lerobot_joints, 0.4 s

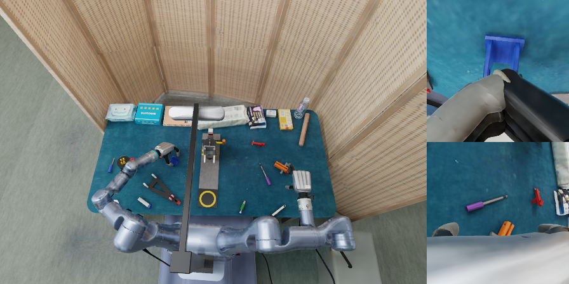R joints 3 -65 2 -94 -88 87 -7, 325 -404 194, 45 40 -80, 87 0 49, 96, tips -13 75 142, -19 157 146, -29 85 92, -45 83 82, -60 78 70. L joints -29 -96 -58 -61 44 -19 59, 443 203 56, -32 -49 -81, 91 -40 -12, 59, tips -1 84 127, 15 133 146, 19 65 66, 34 65 59, 50 71 53. Camera -83 -48 1322, 46 2 -89, 5 -100 0
{"right_j1.pos": 3.4, "right_j2.pos": -65.0, "right_j3.pos": 2.3, "right_j4.pos": -93.9, "right_j5.pos": -87.5, "right_j6.pos": 86.5, "right_j7.pos": -6.7, "right_grip.pos": 100, "right_thumb_x.pos": -13.1, "right_thumb_y.pos": 75.2, "right_thumb_z.pos": 142.4, "right_index_x.pos": -19.5, "right_index_y.pos": 157.3, "right_index_z.pos": 145.8, "right_middle_x.pos": -29.5, "right_middle_y.pos": 84.8, "right_middle_z.pos": 92.0, "right_ring_x.pos": -45.0, "right_ring_y.pos": 82.8, "right_ring_z.pos": 82.1, "right_little_x.pos": -60.1, "right_little_y.pos": 78.1, "right_little_z.pos": 70.3, "left_j1.pos": -28.8, "left_j2.pos": -95.7, "left_j3.pos": -58.1, "left_j4.pos": -60.5, "left_j5.pos": 44.5, "left_j6.pos": -18.6, "left_j7.pos": 59.3, "left_grip.pos": 62, "left_thumb_x.pos": -0.7, "left_thumb_y.pos": 83.8, "left_thumb_z.pos": 127.5, "left_index_x.pos": 14.6, "left_index_y.pos": 132.6, "left_index_z.pos": 146.2, "left_middle_x.pos": 18.6, "left_middle_y.pos": 65.1, "left_middle_z.pos": 66.1, "left_ring_x.pos": 33.8, "left_ring_y.pos": 65.4, "left_ring_z.pos": 59.1, "left_little_x.pos": 49.9, "left_little_y.pos": 71.2, "left_little_z.pos": 53.2}

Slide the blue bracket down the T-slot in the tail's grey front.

{"right_j1.pos": 3.4, "right_j2.pos": -65.0, "right_j3.pos": 2.3, "right_j4.pos": -93.9, "right_j5.pos": -87.5, "right_j6.pos": 86.5, "right_j7.pos": -6.7, "right_grip.pos": 100, "right_thumb_x.pos": -13.1, "right_thumb_y.pos": 75.2, "right_thumb_z.pos": 142.4, "right_index_x.pos": -19.5, "right_index_y.pos": 157.3, "right_index_z.pos": 145.8, "right_middle_x.pos": -29.5, "right_middle_y.pos": 84.8, "right_middle_z.pos": 92.0, "right_ring_x.pos": -45.0, "right_ring_y.pos": 82.8, "right_ring_z.pos": 82.1, "right_little_x.pos": -60.1, "right_little_y.pos": 78.1, "right_little_z.pos": 70.3, "left_j1.pos": -25.0, "left_j2.pos": -99.0, "left_j3.pos": -65.6, "left_j4.pos": -58.9, "left_j5.pos": 45.3, "left_j6.pos": -21.2, "left_j7.pos": 69.0, "left_grip.pos": 59, "left_thumb_x.pos": -0.7, "left_thumb_y.pos": 83.8, "left_thumb_z.pos": 127.5, "left_index_x.pos": 14.6, "left_index_y.pos": 132.6, "left_index_z.pos": 146.2, "left_middle_x.pos": 18.6, "left_middle_y.pos": 65.1, "left_middle_z.pos": 66.1, "left_ring_x.pos": 33.8, "left_ring_y.pos": 65.4, "left_ring_z.pos": 59.1, "left_little_x.pos": 49.9, "left_little_y.pos": 71.3, "left_little_z.pos": 53.2}
